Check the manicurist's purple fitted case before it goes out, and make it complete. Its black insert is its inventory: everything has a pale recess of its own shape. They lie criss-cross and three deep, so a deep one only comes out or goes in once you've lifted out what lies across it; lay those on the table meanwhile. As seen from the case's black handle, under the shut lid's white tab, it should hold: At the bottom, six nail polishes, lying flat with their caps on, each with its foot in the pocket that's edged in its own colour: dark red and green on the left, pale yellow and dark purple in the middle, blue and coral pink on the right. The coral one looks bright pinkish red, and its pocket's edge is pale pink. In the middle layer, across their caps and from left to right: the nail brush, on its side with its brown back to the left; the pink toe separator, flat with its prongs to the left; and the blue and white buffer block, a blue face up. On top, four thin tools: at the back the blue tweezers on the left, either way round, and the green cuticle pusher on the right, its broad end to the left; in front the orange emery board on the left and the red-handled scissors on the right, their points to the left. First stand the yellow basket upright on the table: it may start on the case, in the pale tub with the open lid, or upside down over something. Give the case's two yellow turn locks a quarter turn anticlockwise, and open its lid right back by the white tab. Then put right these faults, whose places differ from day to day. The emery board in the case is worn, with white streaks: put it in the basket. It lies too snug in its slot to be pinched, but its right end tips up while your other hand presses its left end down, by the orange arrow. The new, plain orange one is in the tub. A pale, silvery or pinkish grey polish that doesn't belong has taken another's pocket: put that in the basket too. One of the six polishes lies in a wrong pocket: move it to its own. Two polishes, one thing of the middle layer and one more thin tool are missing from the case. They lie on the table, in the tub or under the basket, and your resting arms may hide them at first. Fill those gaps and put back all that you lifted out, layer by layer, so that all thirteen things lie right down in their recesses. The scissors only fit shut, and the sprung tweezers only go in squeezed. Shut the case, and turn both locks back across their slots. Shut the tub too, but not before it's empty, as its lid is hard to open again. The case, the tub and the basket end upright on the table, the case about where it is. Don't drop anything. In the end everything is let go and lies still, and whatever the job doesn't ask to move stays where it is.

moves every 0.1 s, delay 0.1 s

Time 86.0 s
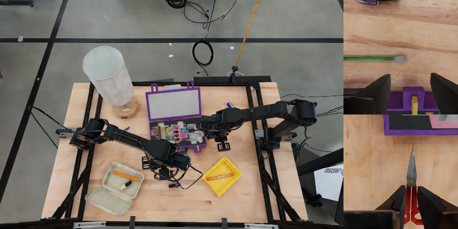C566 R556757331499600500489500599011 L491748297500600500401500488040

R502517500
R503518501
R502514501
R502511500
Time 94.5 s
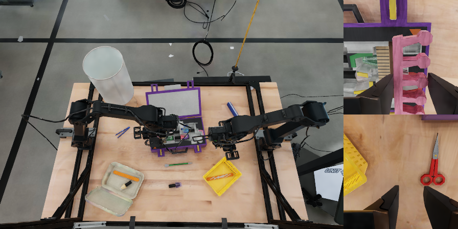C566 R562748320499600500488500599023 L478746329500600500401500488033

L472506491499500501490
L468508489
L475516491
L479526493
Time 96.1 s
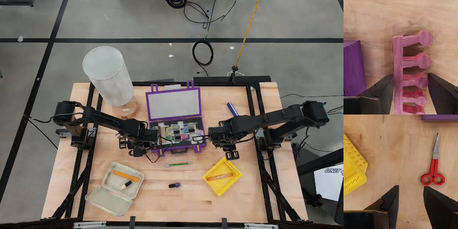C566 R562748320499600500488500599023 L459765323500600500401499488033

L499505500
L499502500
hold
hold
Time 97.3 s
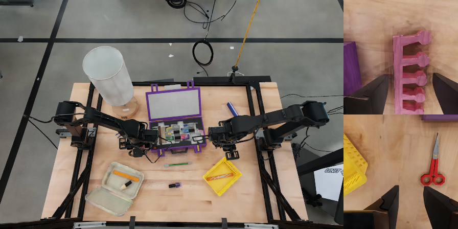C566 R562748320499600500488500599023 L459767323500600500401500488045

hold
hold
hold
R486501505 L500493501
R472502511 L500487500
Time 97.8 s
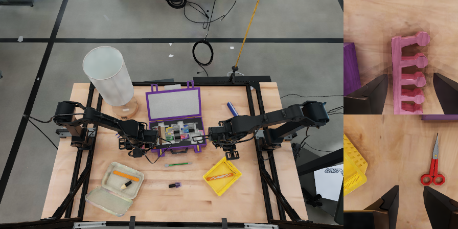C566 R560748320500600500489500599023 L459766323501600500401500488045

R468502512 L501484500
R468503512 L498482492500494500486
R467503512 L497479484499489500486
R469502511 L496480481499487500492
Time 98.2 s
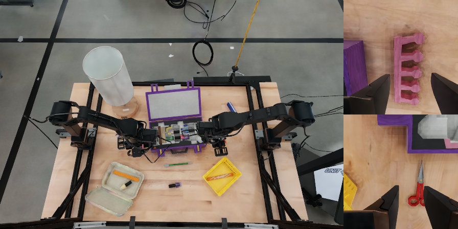C566 R547750326499600500489500599023 L458759320500600500402500481033

R474502510 L494484476499486500500
R477502508 L493488469499484500500
R485501505 L495493477499488500500
R486501505 L495497476499489500500
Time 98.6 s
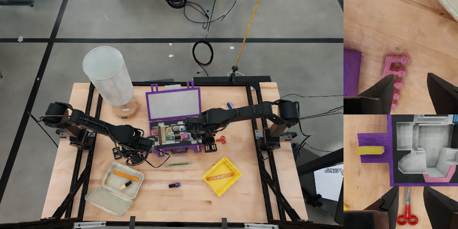C566 R538750329499600500489500599023 L456754311500600500408500461033

R483502506 L494500470499487500500
R485501506 L494500472499488500500
R485501506 L494500473499488501500
R482501506 L494499468499487501500
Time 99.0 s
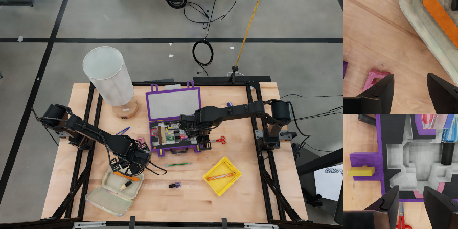C566 R532751331500600500489500599023 L453754301500600500414500449033

R485501505 L494499473499488500500
R485501506 L495500473499487500500
R483502507 L494500469499486501500
R485501506 L494500472499488500500
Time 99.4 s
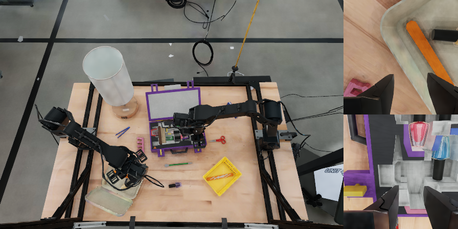C566 R525752334500600500489500599023 L450754289500600500426500433033

R485501505 L494499473499488500500
R482502506 L493500469500487501500
R485501505 L495499472499488501500
R483501506 L498500488499470501500
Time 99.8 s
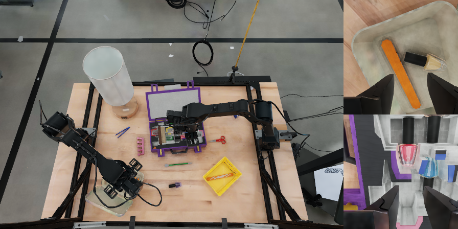C566 R519753337500600500489500599023 L447754278500600500439500421033

R479502507 L500500498499452501500
R486501504 L500500500499464501500
R488501504500500501500 L500500500499469501500
R486501504 L500500500499467501500
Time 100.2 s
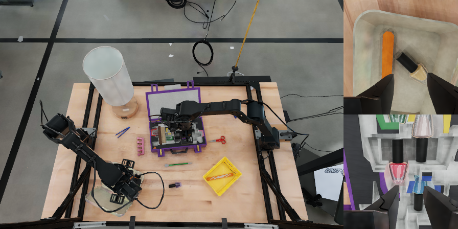C566 R513753339499600500489500599023 L447754278500600500482500402033

R485501505 L501500500499463501500
R492501503 L500500500499479500500
R494500502 L500500500499475500500
R493501502 L500500500499466501500
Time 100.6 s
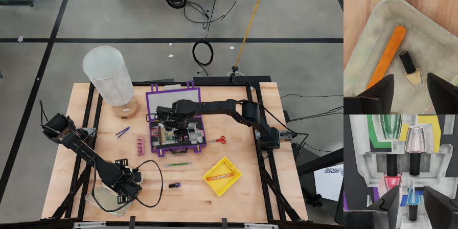C566 R509754340499600500489500599023 L446754278500600500523500403033

R492501502 L501500500499462501500
R496500501 L501499500499479500500
R497500501 L500502500500493500500
R496500501 L500504500
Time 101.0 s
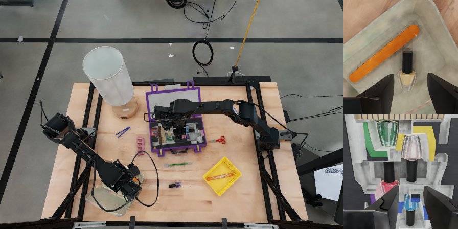C566 R506754341499600500489500599023 L446754278500600500556500417033

R495500502 L500505500
R495500502 L500505500
R495501501 L501505499
R497501500 L501503500
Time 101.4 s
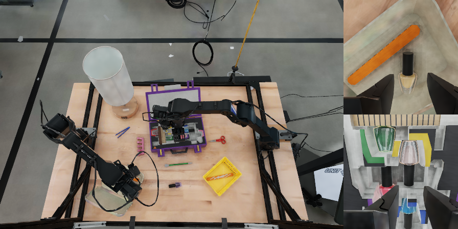C566 R504754342499600500489500599023 L446756278500600500556500417033

hold
hold
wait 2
R500509500
R500516500
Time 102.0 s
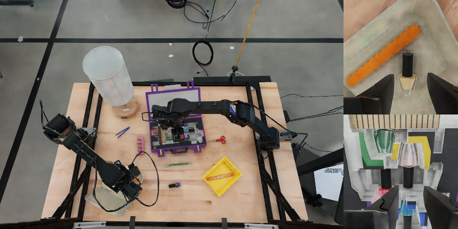C566 R504755342499600500489500599023 L446756278500600500556501417033

R501519500
R500515500
R500512500501500499500
R500509500
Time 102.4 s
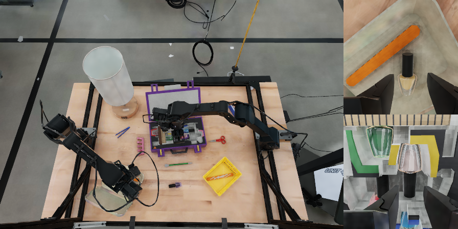C566 R504761342499600500489500599023 L446756278500600500556500417033

R500508499
R500506500
R500505500
R500505500
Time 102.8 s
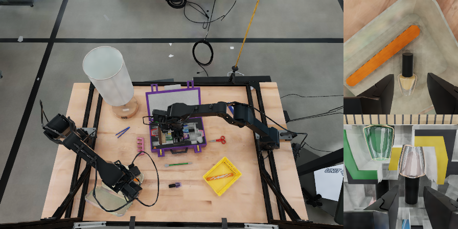C566 R504764342500600501488499599023 L446756278500600500556500417033

R500506500
R500505500
R500503500
hold
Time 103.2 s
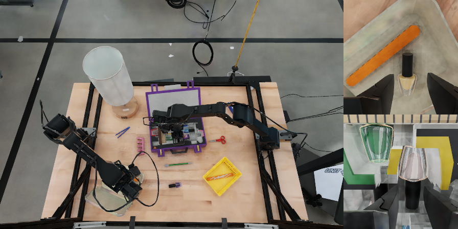C566 R504766342500600501488499599023 L446756278500600500556500417033

hold
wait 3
R500499500500500500476
R500499501500500500476
R500500500500500500485
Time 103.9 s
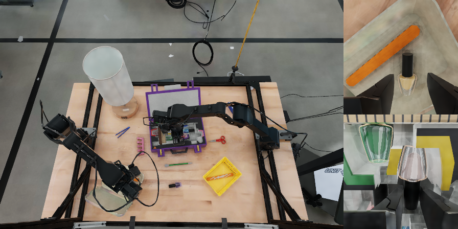C566 R505766342500600501488499599015 L446756278500600500556500417033

R500501500500500500485
R500500500500500500485
R501477500
R501454500
R515453487500495500490
R530464474500490500490
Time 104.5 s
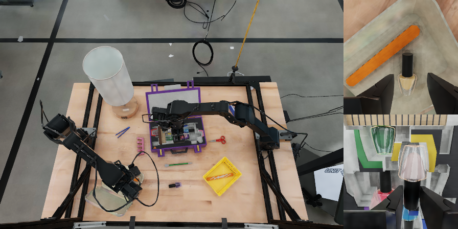C566 R508751339500600501485499599015 L446756278500600500556500417033

R533484470500489500490
R530495474500492500490
R528501476500493500490
R519501483500495500490
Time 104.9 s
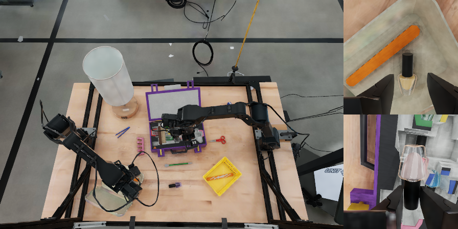C566 R519748329500600501474499597015 L446756278500600500556500417033

R518500483500494500490
R523500480500493500490
R527501475500492500490
R519500483500495500490
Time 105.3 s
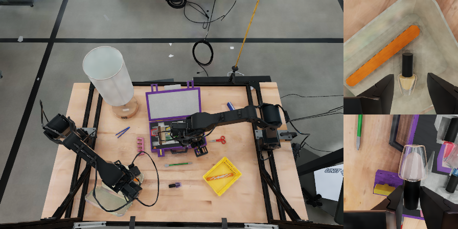C566 R528748321500600501465499594015 L446756278500600500556500417033

R519500483500495500490
R523500479500494500490
R528501475500492500490
R519501484499495500490
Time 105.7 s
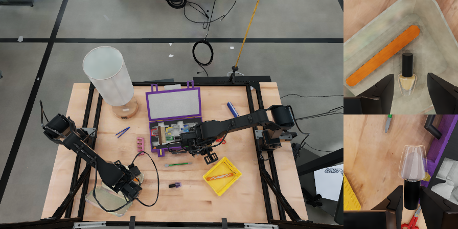C566 R537748313500600501457499590015 L446756278500600500556500417033

R519500484499495500490
R523500479500494501490
R528501474500492500490
R519501483500494500490
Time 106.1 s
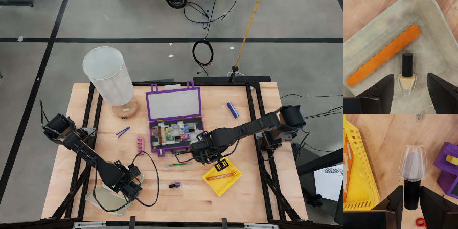C566 R546748304500600501449499586015 L446756278500600500556500417033

R519500484500495500490
R523499479500494500490
R526500475499493500490
R519500483500495500490
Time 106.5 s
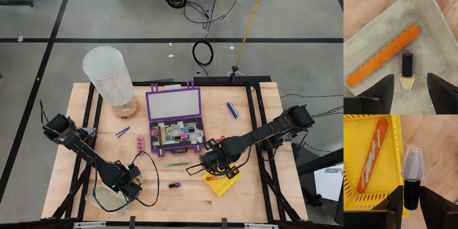C566 R554748297500600501442499582015 L446756278500600500556500417033

R516501487500495500490
R514501487500496500490
R514502487500496500490
R511501490
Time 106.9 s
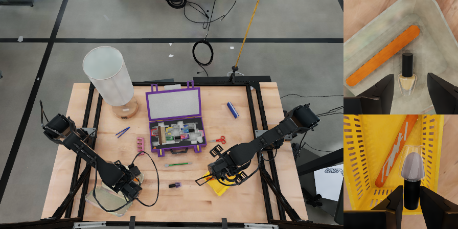C566 R560748292500600501437499578015 L446756278500600500556500417033

R508501492499498500490
R507501493
R506501495500498500490
R504501496
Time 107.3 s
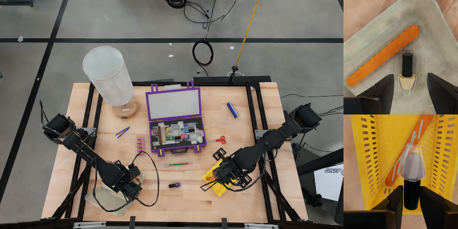C566 R563749289500600500436499577015 L446756278500600500556500417033

R504500496
R504500496499499500490
R504500496
R503500497
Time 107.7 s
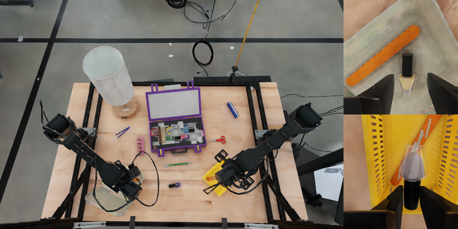C566 R565749288500600500434500575015 L446756278500600500556500417033

R502500498
hold
hold
hold
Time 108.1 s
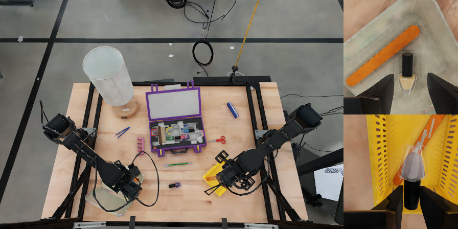C566 R565749287500600500434500576015 L446756278500600500556500417033

hold
R495507503
R491514506500502500490
R493519505
R498519502
R500518500
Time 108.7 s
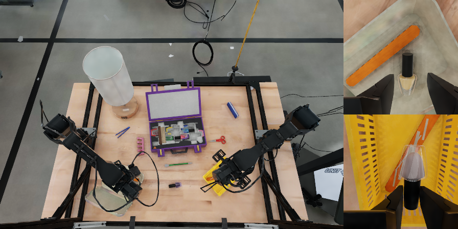C566 R563756289500600500436500577015 L446756278500600500556500417033

R500514500
R500511500
R500509500
R500507500
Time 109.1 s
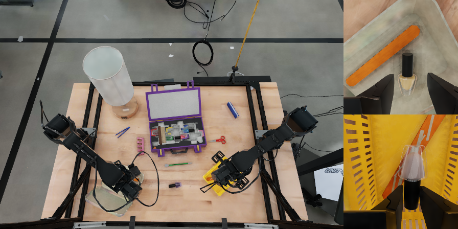C566 R563760289500600500436500577015 L446756278500600500556500417033

R500506500
R500505500
R500505500
R501506500
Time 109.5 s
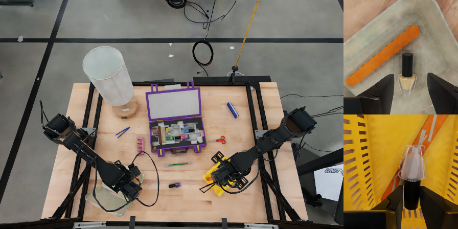C566 R563762289500600500436500577015 L446756278500600500556500417033

R500505500
R500503500
hold
hold
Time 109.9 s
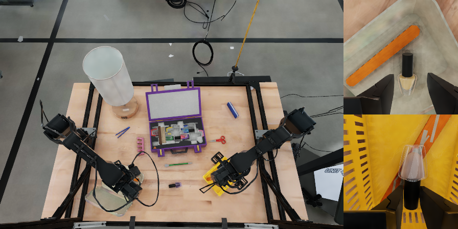C566 R563764289500600500436500577015 L446756278500600500556500417033

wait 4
L500508500
L500514500
L500516501
L500513501
L500510500
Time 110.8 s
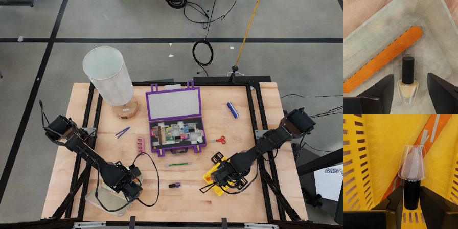C566 R563764289500600500436500577015 L446761278500600500556500417033

L499508500
L499507501
L499506501
L500506501
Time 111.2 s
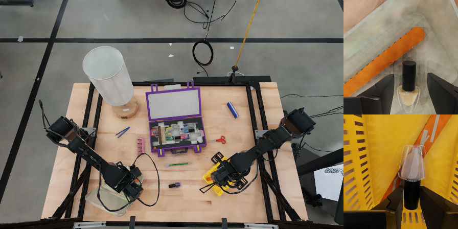C566 R563764289500600500436500577015 L446764278500600500556500417033

L500506500
L499506500
L499504501
L499502501
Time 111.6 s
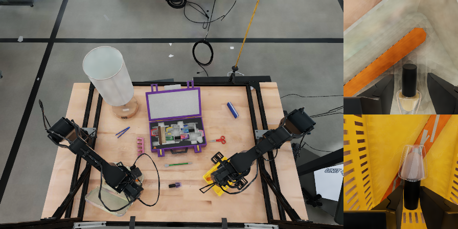C566 R563764289500600500436500577015 L446766278500600500556500417033

hold
hold
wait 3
R500500500500500500514 L500500500499500500468
R500500500500500500509 L500500500499500500468
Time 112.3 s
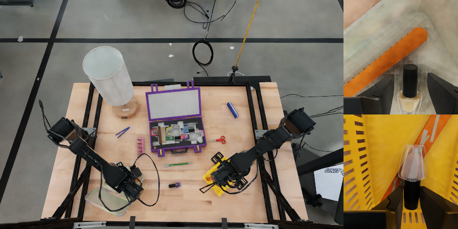C566 R563764289500600500436500577016 L446766278500600500556500417020

R500500500500500500507 L500500500500500500480
L500500500500500500486
L500500500500500500486
L499501500500500501486
